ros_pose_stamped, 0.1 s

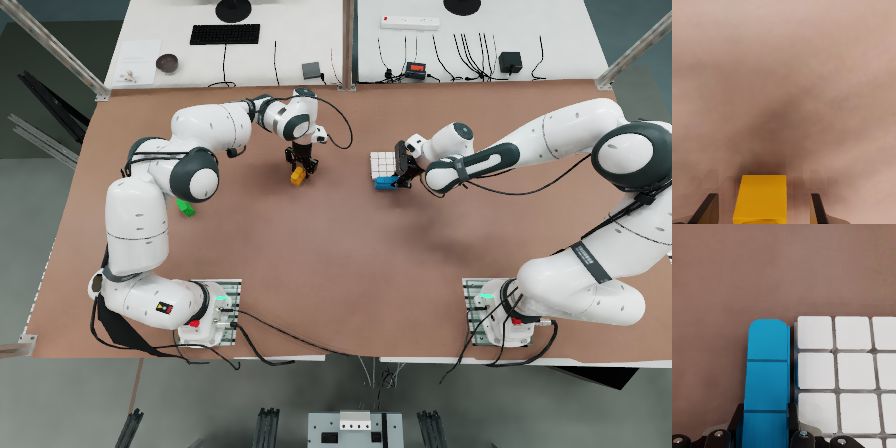R 464 -182 44, 0 43 -90, 100 -1 0, 31. L 519 201 23, -31 16 -94, -50 -87 2, 65. Camera -46 36 1054, 31 2 -95, -1 -100 -2
right_pose: {position: {x: 0.4638, y: -0.1816, z: 0.0443}, orientation: {x: -0.695, y: -0.685, z: -0.154, w: 0.154}}
right_gripper: {position: 0.0313}
left_pose: {position: {x: 0.5187, y: 0.2013, z: 0.0228}, orientation: {x: -0.950, y: 0.257, z: 0.172, w: 0.038}}
left_gripper: {position: 0.0646}

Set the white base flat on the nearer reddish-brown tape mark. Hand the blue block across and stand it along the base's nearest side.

right_pose: {position: {x: 0.4637, y: -0.1816, z: 0.0443}, orientation: {x: -0.695, y: -0.686, z: -0.154, w: 0.154}}
right_gripper: {position: 0.0000}
left_pose: {position: {x: 0.5166, y: 0.2023, z: 0.0248}, orientation: {x: -0.951, y: 0.256, z: 0.169, w: 0.043}}
left_gripper: {position: 0.0640}
